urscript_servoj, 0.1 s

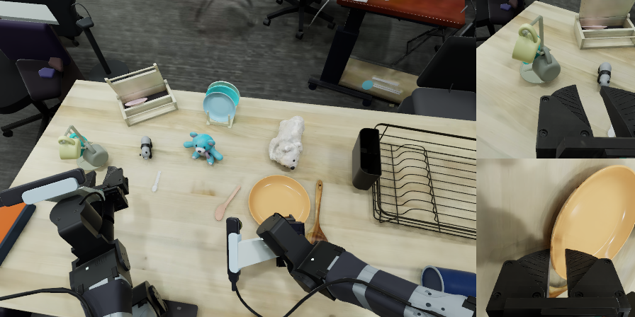R joints 55 84 37 -18 24 -51, 241 -37 28, 56 10 -83, 81 16 56, 17. L joints 38 38 18 4 10 2, 268 414 187, 85 45 -27, 47 -88 0, 29. Camera 11 49 758, 51 8 -86, 15 -99 0
servoj([0.9624, 1.4682, 0.6476, -0.3061, 0.4148, -0.8973]) # right
rq_move(208) # right
servoj([0.6621, 0.6714, 0.3190, 0.0756, 0.1708, 0.0363]) # left
rq_move(175) # left

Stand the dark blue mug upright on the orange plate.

servoj([0.9883, 1.3857, 0.6905, -0.5250, 0.4019, -0.7900]) # right
rq_move(205) # right
rq_move(174) # left
